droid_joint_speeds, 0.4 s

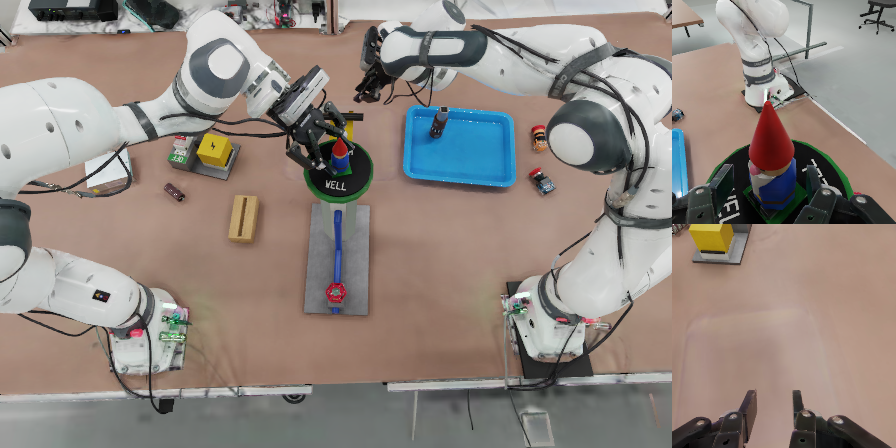R joints 28 26 7 -105 42 148 -78, 568 -61 178, 8 53 -84, 99 -16 0, 30. L joints -20 -9 -26 -124 -65 113 108, 236 2 384, -46 -68 -57, -83 56 1, 60. Camera -194 11 1120, 37 1 -93, -3 -100 -2

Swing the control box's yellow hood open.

[0.00, 0.00, 0.00, 0.00, 0.00, 0.00, 0.00, 0.64, 0.09, -0.07, 0.19, 0.03, 0.12, -0.25, 0.03, 0.29]
